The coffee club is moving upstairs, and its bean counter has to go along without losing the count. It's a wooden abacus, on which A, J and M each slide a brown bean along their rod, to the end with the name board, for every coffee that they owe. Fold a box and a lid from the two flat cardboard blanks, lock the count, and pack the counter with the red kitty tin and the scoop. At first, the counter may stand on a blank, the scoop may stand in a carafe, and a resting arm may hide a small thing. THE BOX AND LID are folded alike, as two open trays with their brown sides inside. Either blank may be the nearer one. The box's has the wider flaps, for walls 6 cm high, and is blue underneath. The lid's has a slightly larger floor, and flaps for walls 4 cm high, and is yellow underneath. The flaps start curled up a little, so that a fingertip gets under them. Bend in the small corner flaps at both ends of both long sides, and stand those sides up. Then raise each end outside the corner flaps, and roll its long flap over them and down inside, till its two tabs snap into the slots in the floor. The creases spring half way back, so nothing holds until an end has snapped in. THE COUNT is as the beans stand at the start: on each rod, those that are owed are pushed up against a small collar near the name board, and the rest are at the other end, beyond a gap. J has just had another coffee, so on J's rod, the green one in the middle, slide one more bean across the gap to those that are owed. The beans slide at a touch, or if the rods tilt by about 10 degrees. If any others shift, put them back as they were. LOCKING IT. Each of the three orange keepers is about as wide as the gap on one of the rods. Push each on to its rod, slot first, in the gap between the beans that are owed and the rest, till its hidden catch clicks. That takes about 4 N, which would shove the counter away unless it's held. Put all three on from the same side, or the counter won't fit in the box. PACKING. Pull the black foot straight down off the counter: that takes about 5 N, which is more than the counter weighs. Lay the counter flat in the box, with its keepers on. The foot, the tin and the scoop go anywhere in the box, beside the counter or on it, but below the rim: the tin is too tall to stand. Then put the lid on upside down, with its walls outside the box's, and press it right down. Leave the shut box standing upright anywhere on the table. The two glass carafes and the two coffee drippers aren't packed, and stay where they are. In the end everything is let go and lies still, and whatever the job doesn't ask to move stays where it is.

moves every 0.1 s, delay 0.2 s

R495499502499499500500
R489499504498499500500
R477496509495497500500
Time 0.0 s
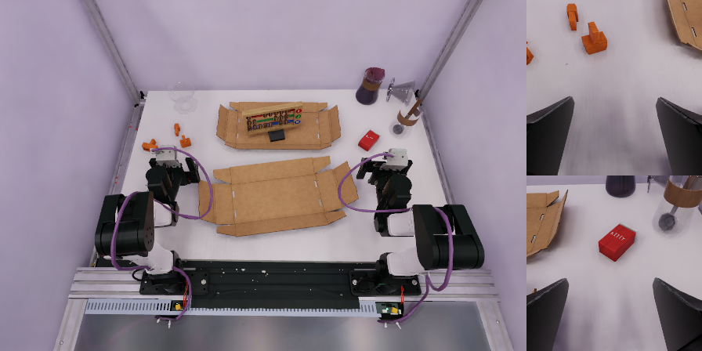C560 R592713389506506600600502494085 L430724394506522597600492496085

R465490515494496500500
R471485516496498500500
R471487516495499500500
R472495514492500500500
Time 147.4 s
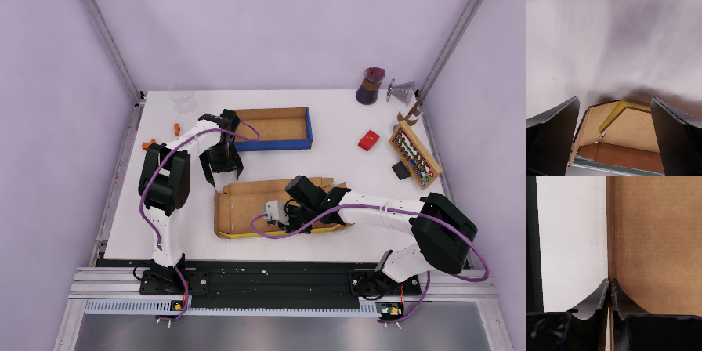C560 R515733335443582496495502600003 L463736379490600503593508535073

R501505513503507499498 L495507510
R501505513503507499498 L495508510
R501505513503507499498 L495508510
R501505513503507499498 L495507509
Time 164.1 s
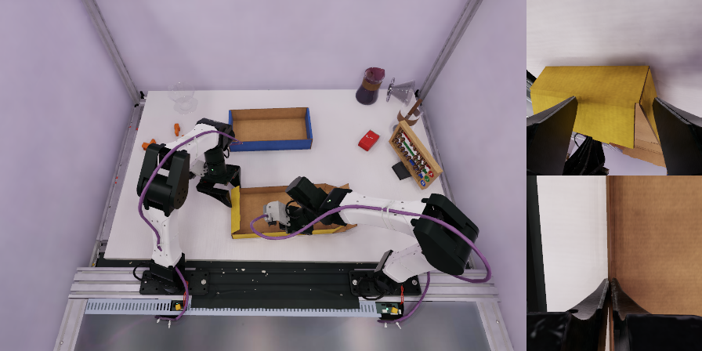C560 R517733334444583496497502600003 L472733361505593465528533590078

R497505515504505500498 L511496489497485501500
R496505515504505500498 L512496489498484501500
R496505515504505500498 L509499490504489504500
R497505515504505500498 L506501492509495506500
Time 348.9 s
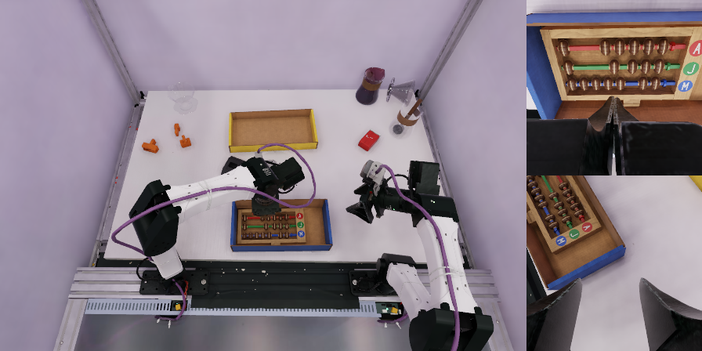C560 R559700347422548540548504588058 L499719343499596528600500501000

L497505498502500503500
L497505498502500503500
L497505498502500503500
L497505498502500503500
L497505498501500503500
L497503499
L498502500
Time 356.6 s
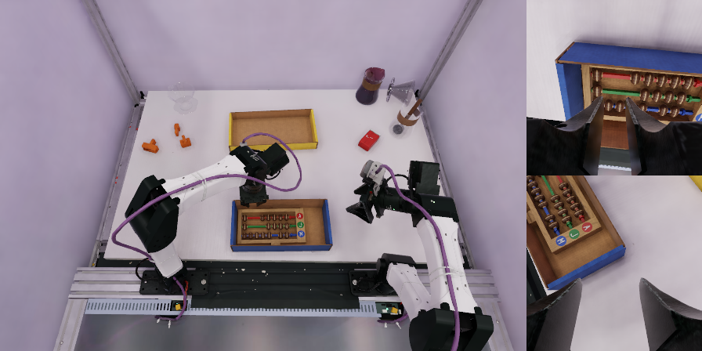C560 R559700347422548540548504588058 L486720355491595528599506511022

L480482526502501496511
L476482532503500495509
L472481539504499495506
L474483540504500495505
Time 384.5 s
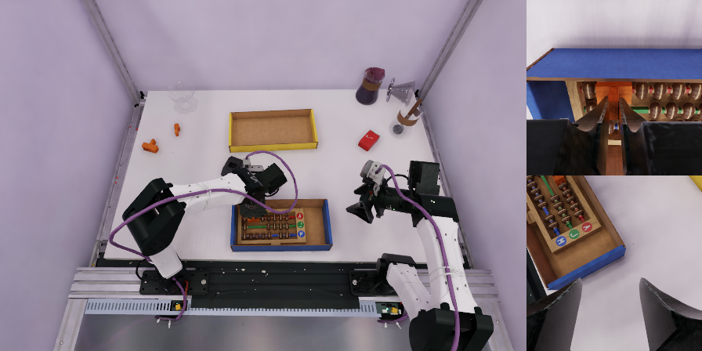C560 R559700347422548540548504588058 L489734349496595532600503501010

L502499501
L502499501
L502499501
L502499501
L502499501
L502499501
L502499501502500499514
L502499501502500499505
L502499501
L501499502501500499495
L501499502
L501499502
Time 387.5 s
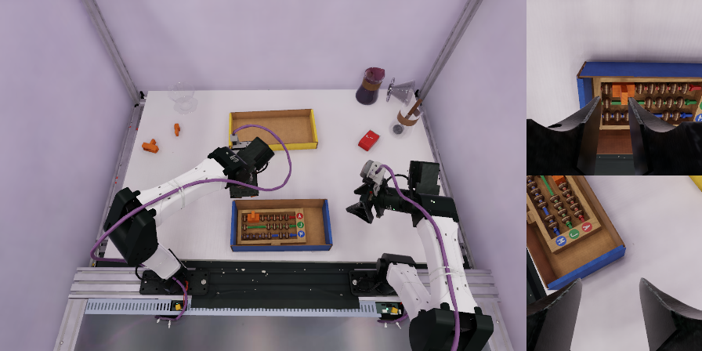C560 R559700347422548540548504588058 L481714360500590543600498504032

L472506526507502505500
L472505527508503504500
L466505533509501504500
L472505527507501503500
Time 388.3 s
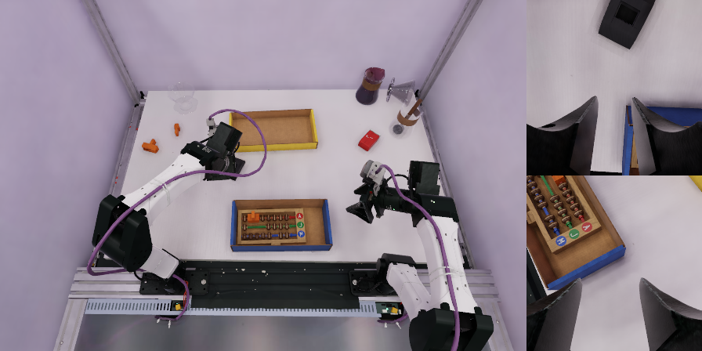C560 R559700347422548540548504588058 L465713377496583556600501506037

L477506528508503501500
L479507529508504500500
L473509534509503500500
L479509527507502500500
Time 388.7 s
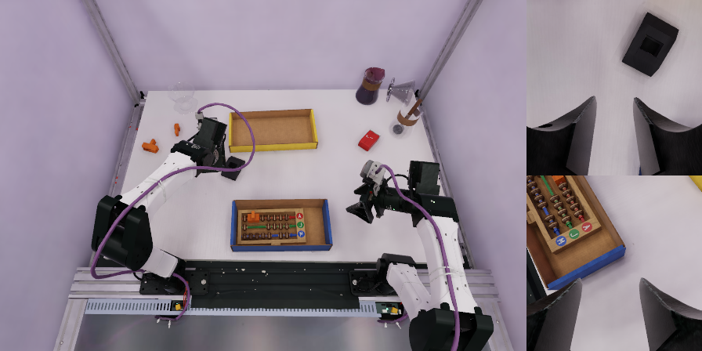C560 R559700347422548540548504588058 L456713385493578562600503507038

L481509528507503500500
L482512530507504500500
L474516535507503500500
L479518528505503501500
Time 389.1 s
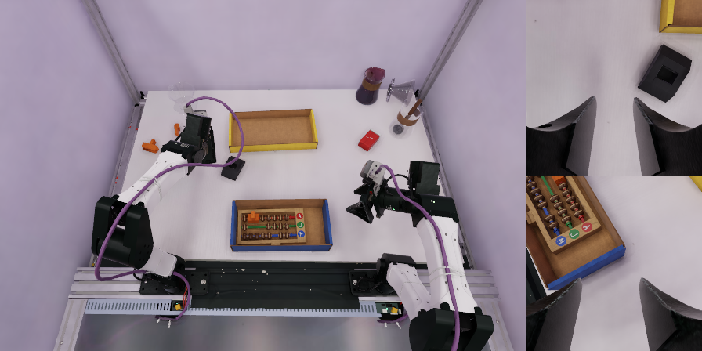C560 R559700347422548540548504588058 L448711394493572569600502508038

L481518529506504500500
L481516530507505500500
L475515536508504500500
L479516529506503500500
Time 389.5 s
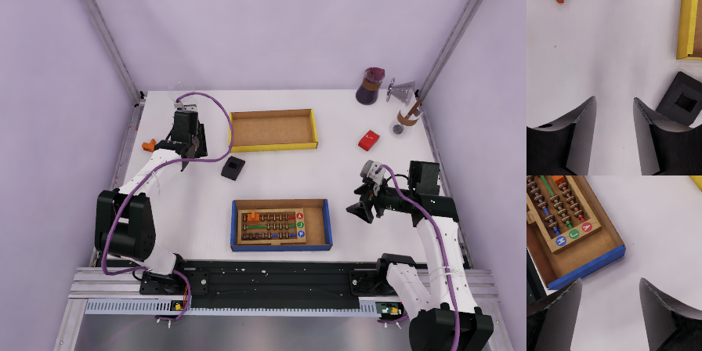C560 R559700347422548540548504588058 L441713401491567573600503510038

L481515530507504500500
L482512533509504500500
L475512538510504500500
L480512531508503500500
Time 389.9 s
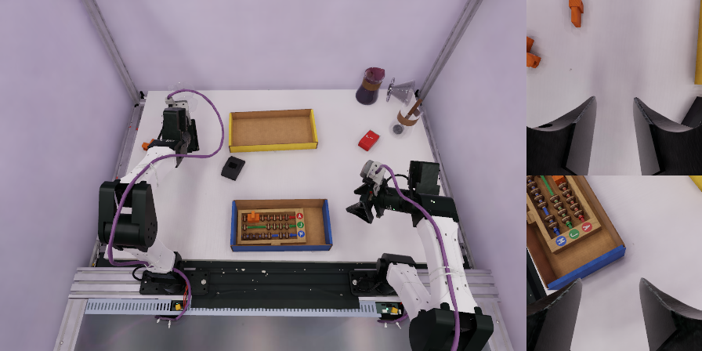C560 R559700347422548540548504588058 L432715410490562578599503510038

L480512532509503500500
L481509536511504500500
L478510540513504500500
L481510534510503500500
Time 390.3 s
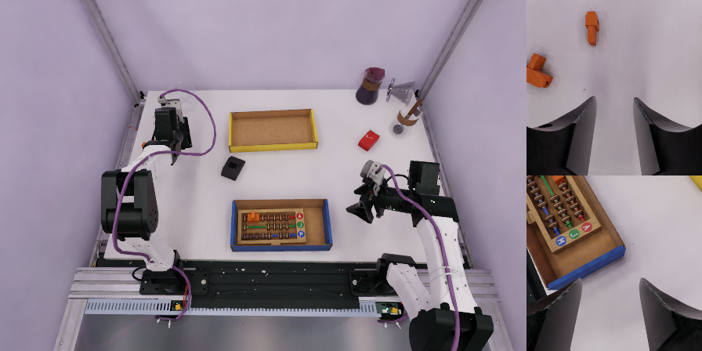C560 R559700347422548540548504588058 L424719417489558581599503511038

L485509530510504500500
L490504528510504500500
L489504528510504499500
L489506525509503499500
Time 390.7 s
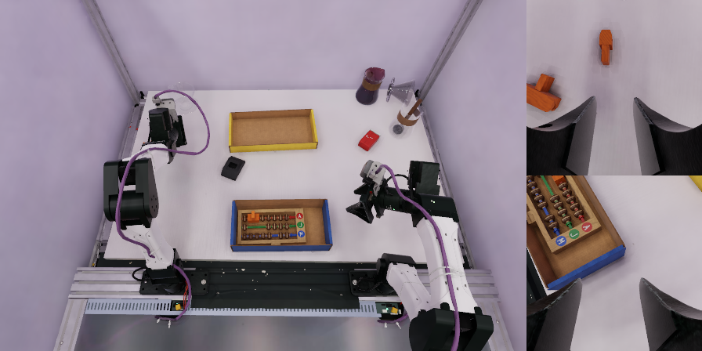C560 R559700347422548540548504588058 L419723423488554583599503512038

L490507521507503500500
L493506518507503500500
L495504516506504500500
L495504515506504500500
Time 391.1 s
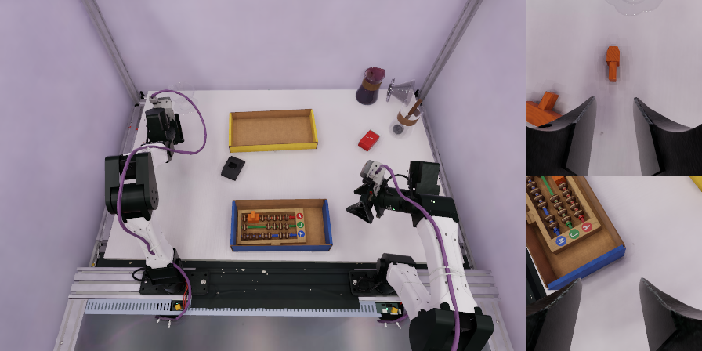C560 R559700347422548540548504588058 L415726428488549586599502512038

L494505515505503500500
L494506515505503500500
L495506512504503500500
L497505509504503499500
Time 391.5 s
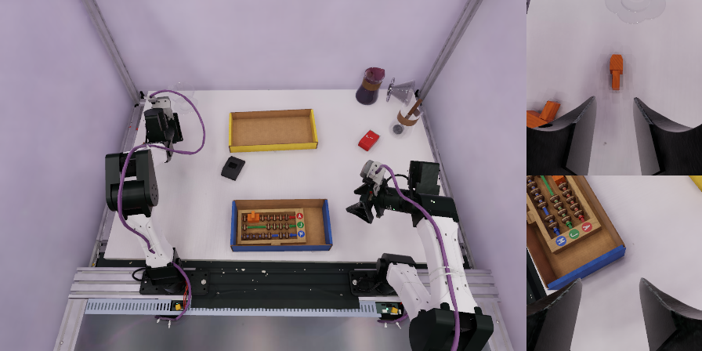C560 R559700347422548540548504588058 L413726430488547588599502512038

L498504508503503499500
L499503507503503499500
L500504507502503499500
L500505506502503500500
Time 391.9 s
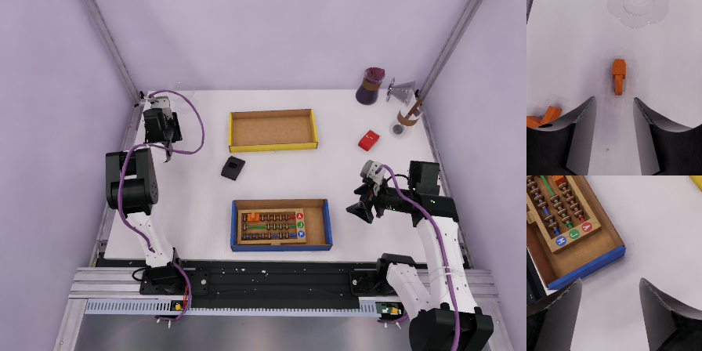C560 R559700347422548540548504588058 L413726431489546588599502512038

L500505506502503500500
L500505506502503500500
L500505506502502499500
L499505506502502499500
L499505505
L499503504
L499502504
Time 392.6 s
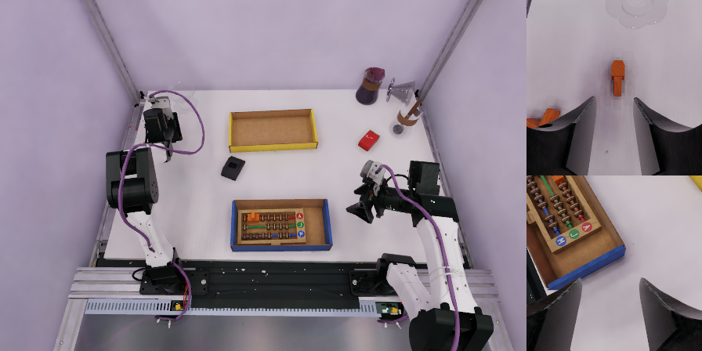C560 R559700347422548540548504588058 L413727432489545589599502511038

L499502504
L499503504
L499503504
L499503504
L499503504
L499503504
L499503503
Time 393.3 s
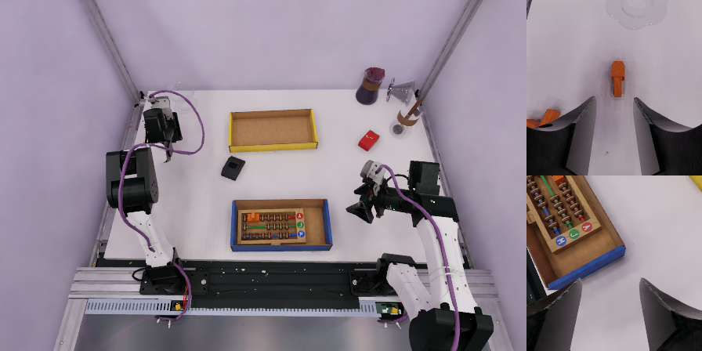C560 R559700347422548540548504588058 L413727432490545589599501511038

L500501502
L501499501
L501498501
hold
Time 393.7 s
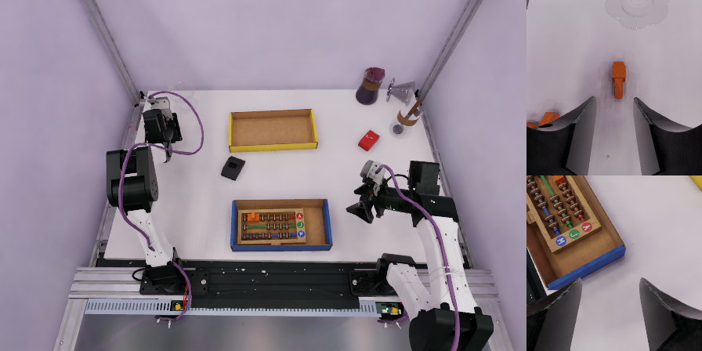C560 R559700347422548540548504588058 L413728433491544589599501510038

hold
hold
L501506500507501501500
L501512500513501502500
L502520498519501502500
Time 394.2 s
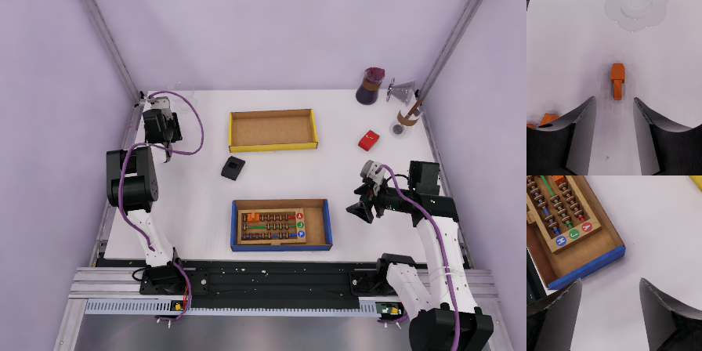C560 R559700347422548540548504588058 L413727433491543590600501510038

L502526495519501502500
L501515497517501502500
L500501503516500501500
L500490507515500501500
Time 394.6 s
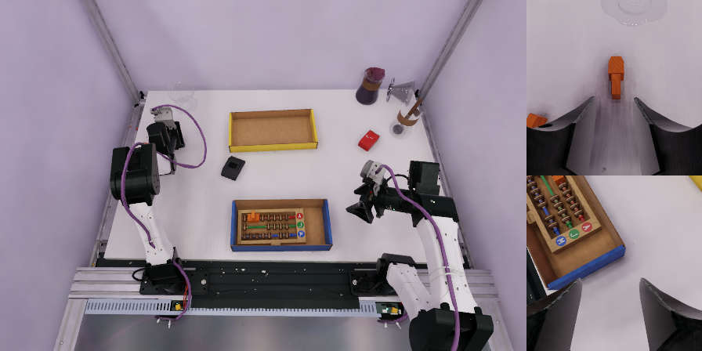C560 R559700347422548540548504588058 L413738432492531595600501509038

L500495506511500501500
L501503504506500500500
L501505504
L500503506
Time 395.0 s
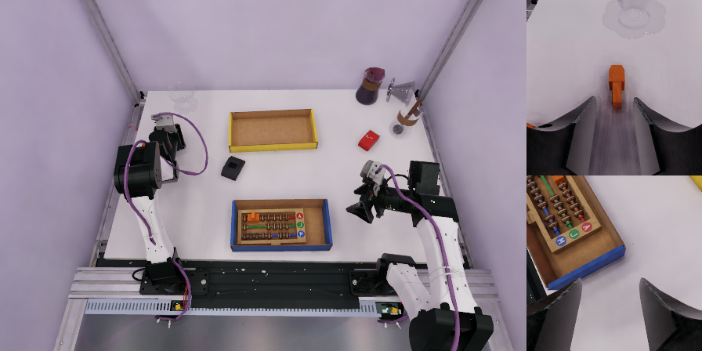C560 R559700347422548540548504588058 L413735435491519598600502509038

L500500509
L501499507
L501501503
L502502499
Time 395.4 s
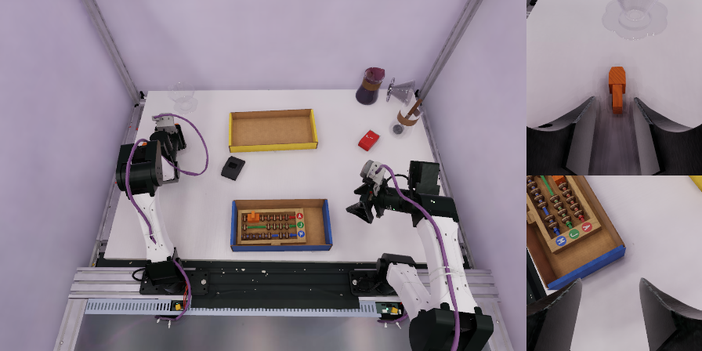C560 R559700347422548540548504588058 L412736437491517598600502509038

L502502499
L502502499
L502502499
L502502499
L502502499
L502502499
L502502499
L502502499
L502502499
L501502499
L501502499
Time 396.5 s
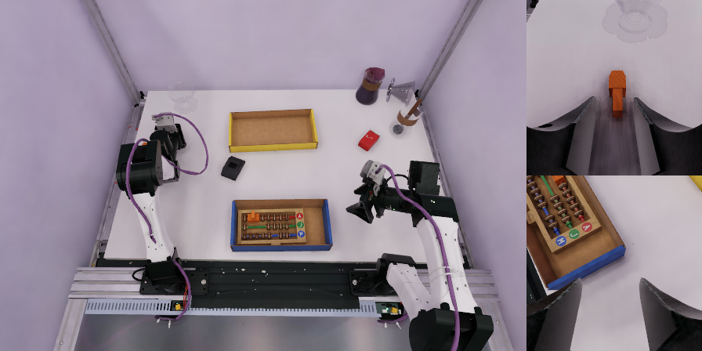C560 R559700347422548540548504588058 L412736437491517598600501509038

L501502499
L501502499
L501502499
L501501499
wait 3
L500501499499500500488
L500501499499500500488
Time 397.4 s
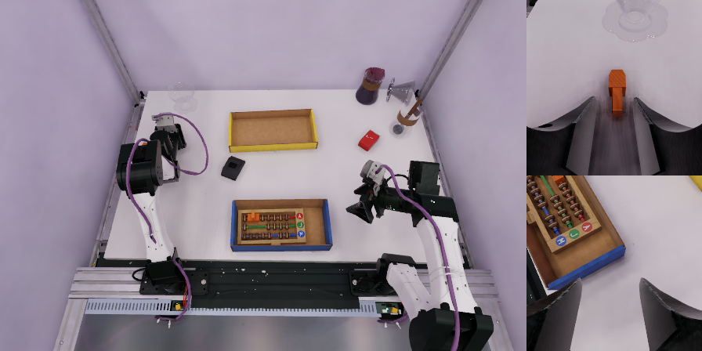C560 R559700347422548540548504588058 L412737437491517598600501509038

L500501499500500500491
hold
hold
hold
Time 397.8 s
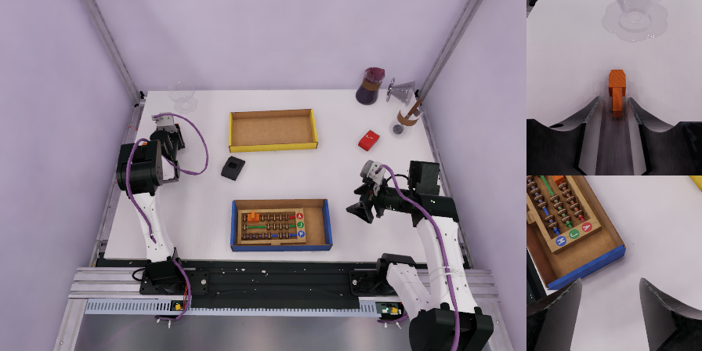C560 R559700347422548540548504588058 L412736437491517598600501509026

L500501499499500500487
L500502499499500500487
L501502499499500500490
L501502499
L500502499
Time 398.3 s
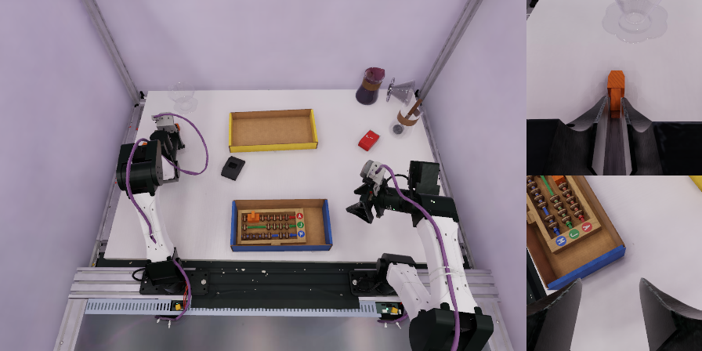C560 R559700347422548540548504588058 L412736438491517598600501509014

L499502498
L499502498499500500487
L500502499499500500487
L501502499499500500492
L501502499499500500492
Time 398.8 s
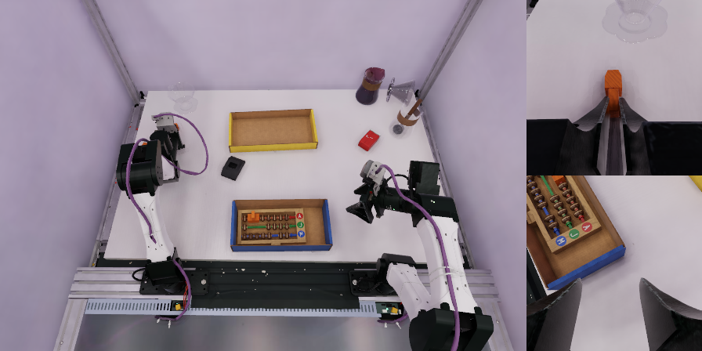C560 R559700347422548540548504588058 L412736438491517598600501509009

L500502499499500500492
L503487494494500500492
L507472490488500500492
L513460484483500499492
L518449480481500499492
L525458473480500500492
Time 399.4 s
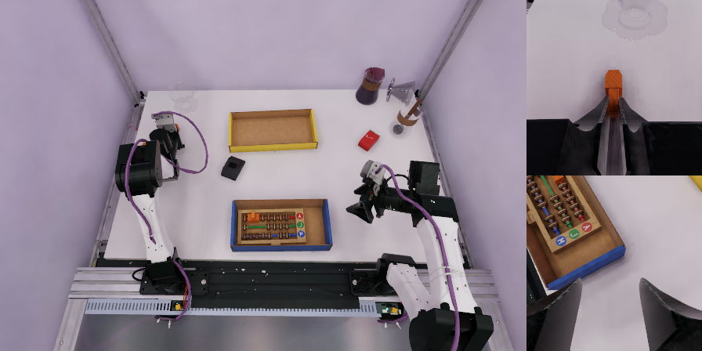C560 R559700347422548540548504588058 L414733436492524597600500508009

L528477467477500500492
L526495463476499500492
L526502460475499499492
L526499459477498500492
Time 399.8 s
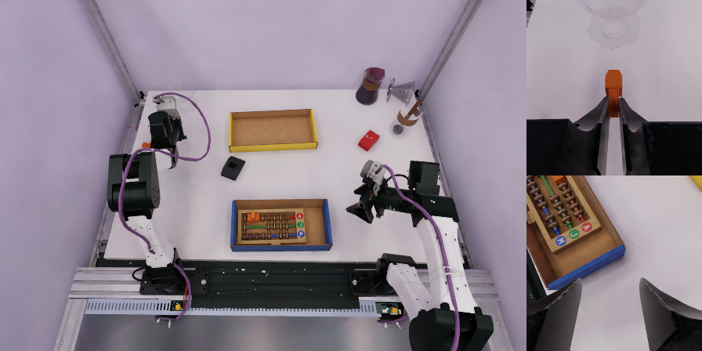C560 R559700347422548540548504588058 L423720430495537593600501505009

L527492459479498500492
L519487469486497501492
L519485469486497500492
L519487467485497501492
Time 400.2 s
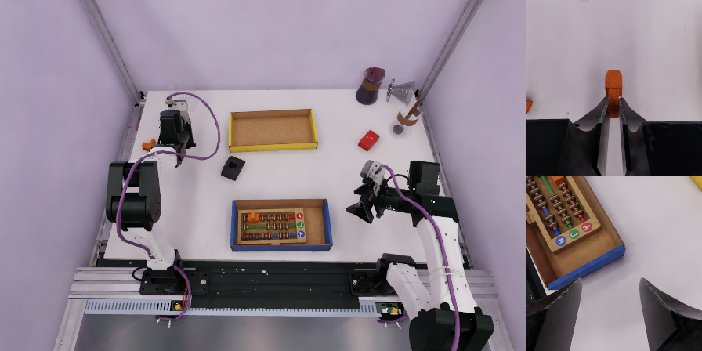C560 R559700347422548540548504588058 L431723420496554584600501504009

L524487461483497500492
L520485468487498501492
L519484466487497501492
L517485465486497501492
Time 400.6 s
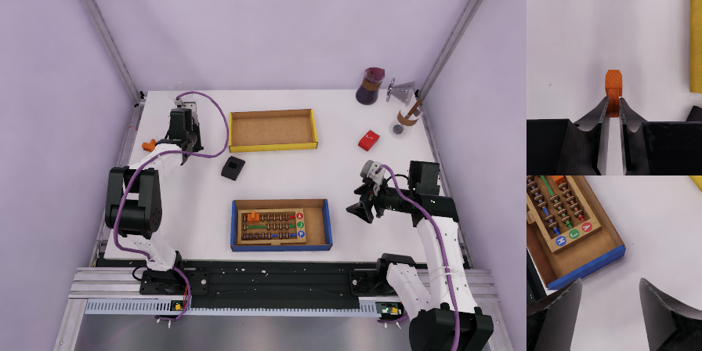C560 R559700347422548540548504588058 L441722411497567574600501503009

L522486460483497501492
L518485466487498501492
L518485464487497501492
L517486461485497502492
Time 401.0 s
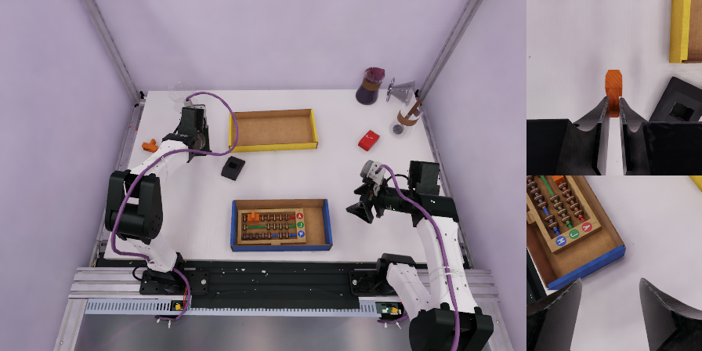C560 R559700347422548540548504588058 L449720403498576565600501502009

L522484457483497502492
L517484465487498502492
L516487462486497502492
L514491459484497502492
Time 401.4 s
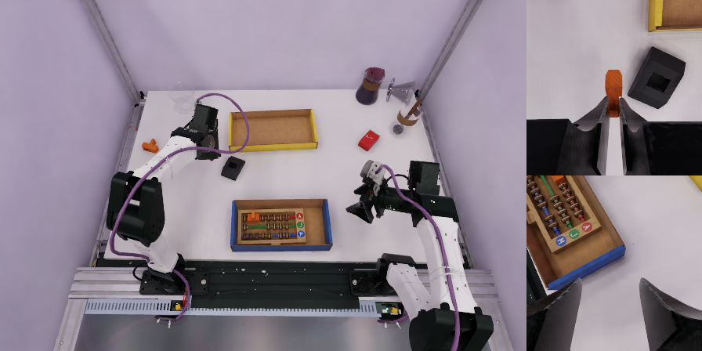C560 R559700347422548540548504588058 L456718396499582557600501502009

L519489455482497503492
L515490464485498503492
L515494461483498503492
L513499458481497504492
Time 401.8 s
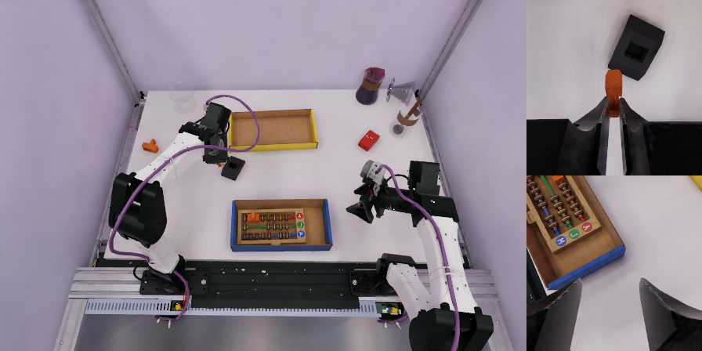C560 R559700347422548540548504588058 L464715388500588548600499502009

L519497453479498503492
L516496460483499503492
L517496458482499502492
L516496456481498502492
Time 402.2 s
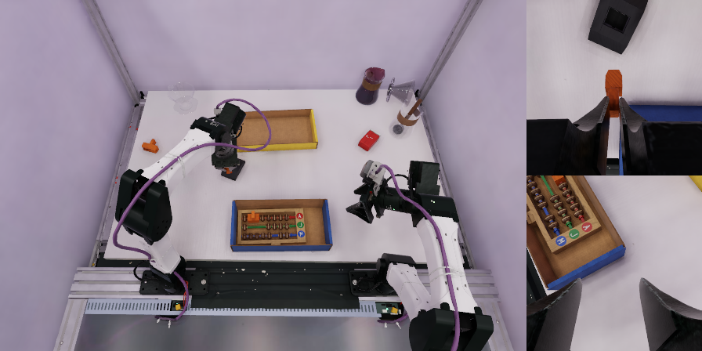C560 R559700347422548540548504588058 L472714379499594535600500502009

L522496452479499502492
L516496459482499502492
L516497457482499503492
L515498456483498503492
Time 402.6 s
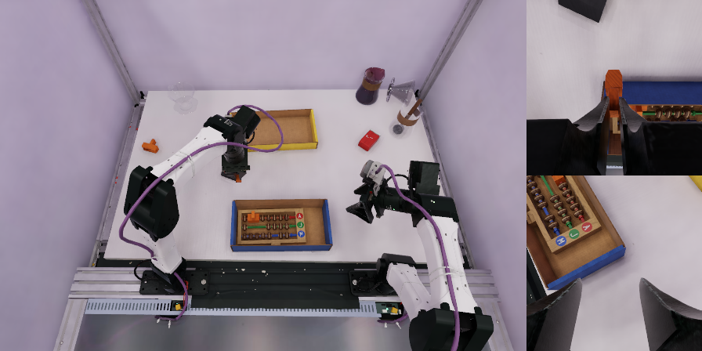C560 R559700347422548540548504588058 L480714370500597523600500501009

L520497452482499503492
L515497459485500503492
L516497459485499503492
L515498459485498503492
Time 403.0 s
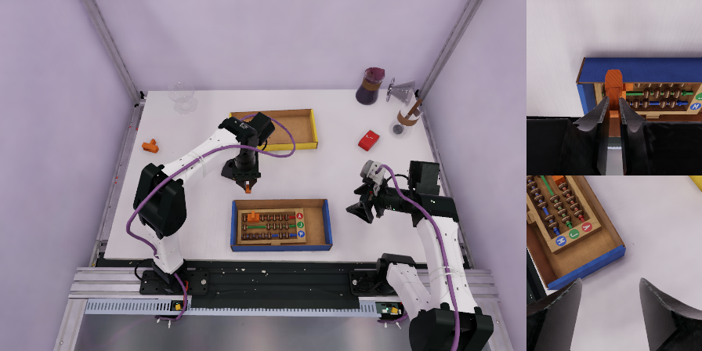C560 R559700347422548540548504588058 L487715362500599513600500501009

L520499455484498503492
L514498461486499504492
L515498460485499504492
L514497461485498504492
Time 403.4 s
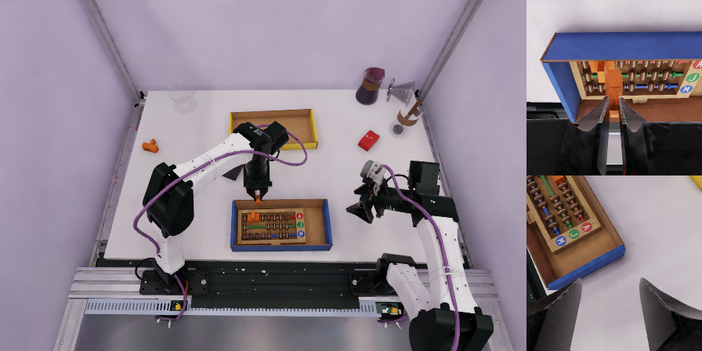C560 R559700347422548540548504588058 L496717352501600502600499500009

L515497460485499504492
L511497462486500504492
L507500467488499504492
L502501473490498504492
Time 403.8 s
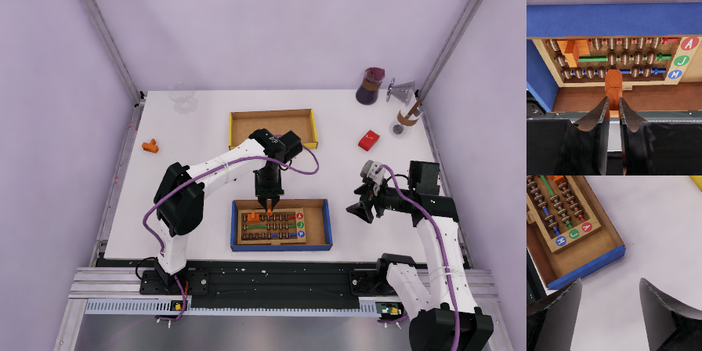C560 R559700347422548540548504588058 L503718346501600495600499501009

L499503477492498504492
L497503480493499505492
L495505481494500505492
L493507483494500506492
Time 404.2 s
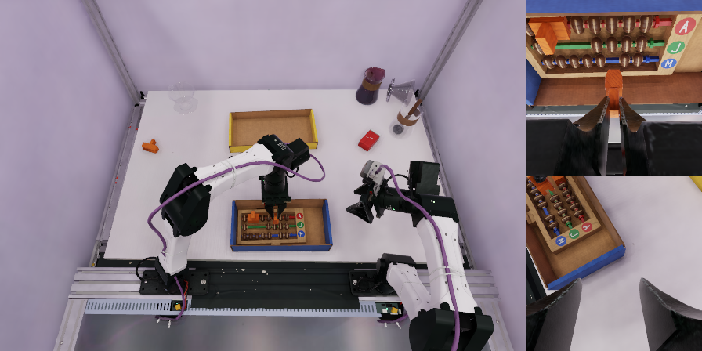C560 R559700347422548540548504588058 L507719340502599490600498502009

L492509483494500506492
L492509484494500506492
L491509484494500506492
L491508484495501505492
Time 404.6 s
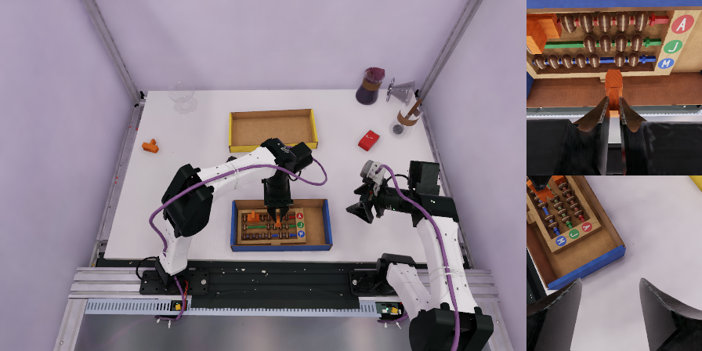C560 R559700347422548540548504588058 L508722339502599489600498502009

L490505485495501505492
L490502486495501505492
L489499488495500505492
L489499488495500505492
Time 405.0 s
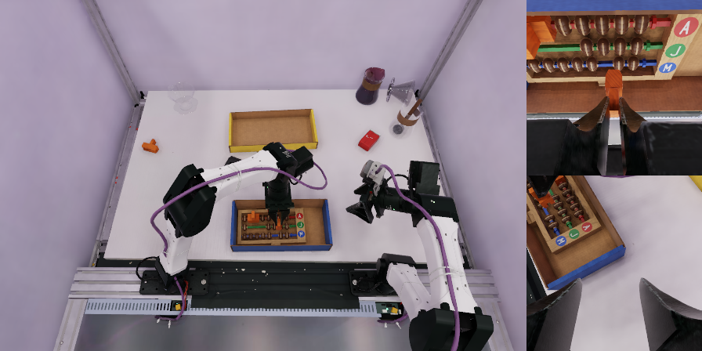C560 R559700347422548540548504588058 L509724338502599489600498502009

L488499488495500506492
L488499488495501506492
L487499487495501506492
L487499487495501506492
L487499487495501506492
L487499487495501506492
L487499487495501506492
L488499488495501505492
L489499490496500505492
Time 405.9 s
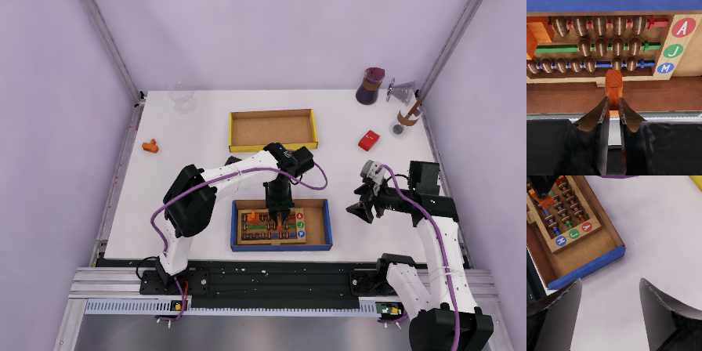C560 R559700347422548540548504588058 L509724338502599489600498502009

L491498493497500504492
L494498495498500503492
L495498496
L495498496
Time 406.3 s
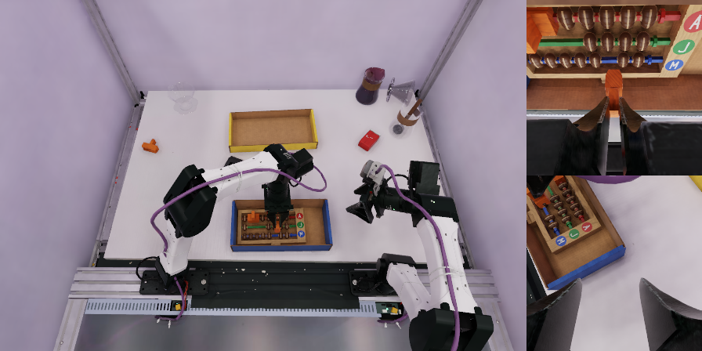C560 R559700347422548540548504588058 L508724336500599487600501502009

L495498497
L496498497
L496498497
L496498497
L496498497
L496498498
L496498498
L497498499
hold
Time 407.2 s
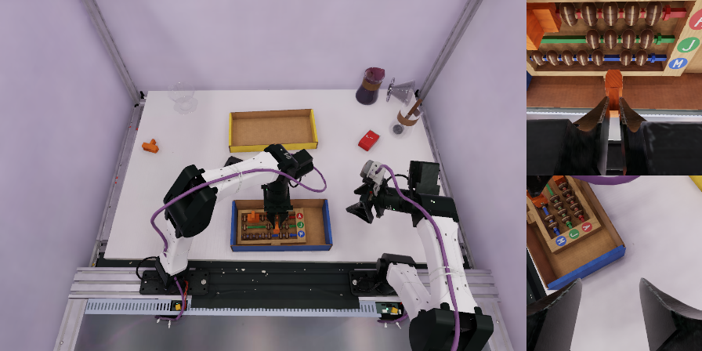C560 R559700347422548540548504588058 L507724335498599486600502502009

hold
hold
hold
hold
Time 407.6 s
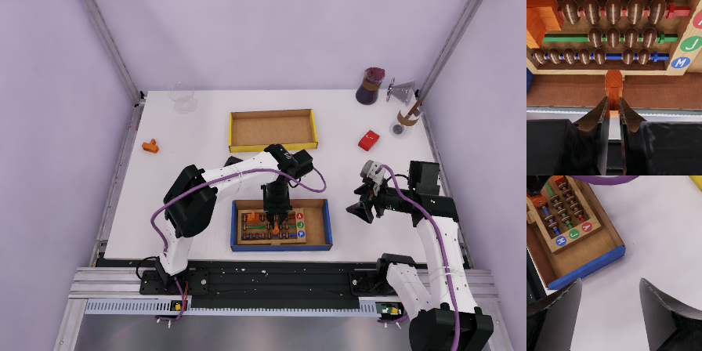C560 R559700347422548540548504588058 L506724335498599486600503502009

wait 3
L501504500
L502508500
L502511499
L502512499
L502513499
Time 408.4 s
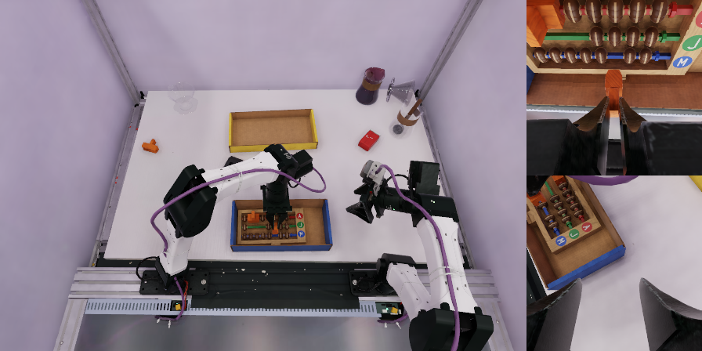C560 R559700347422548540548504588058 L506724335497599485600503502009

L502513499
L502515498
L502516498
L503513498
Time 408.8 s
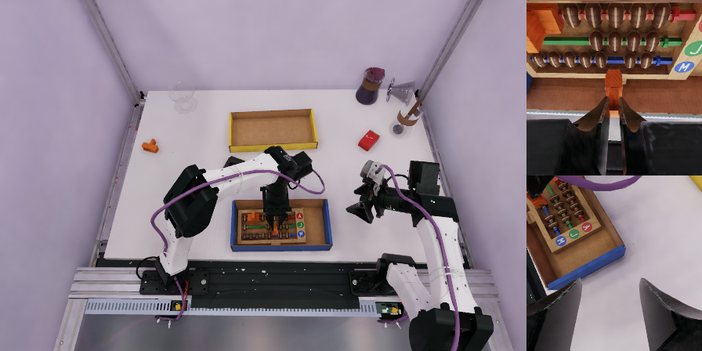C560 R559700347422548540548504588058 L506726335497599485600503502009

L504510499
L503508499
L502508499
L502508498
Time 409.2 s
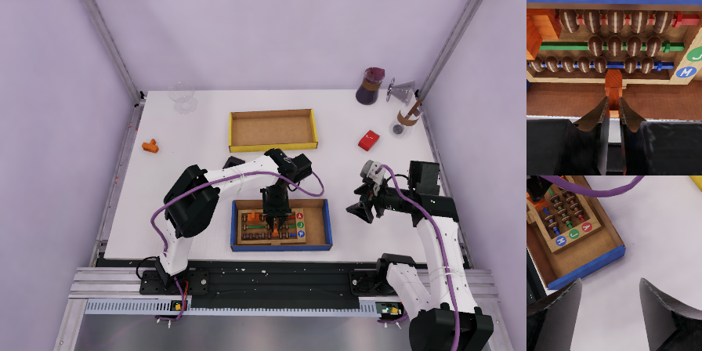C560 R559700347422548540548504588058 L506728334498599486600503502009

L501507498
L501507498
L501507498
L501507498
L501507498
L501507499
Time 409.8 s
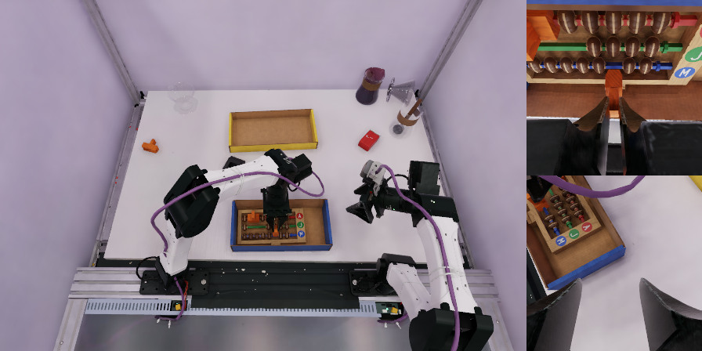C560 R559700347422548540548504588058 L506728334498599486600502502009

L501504499
L501502501
hold
hold
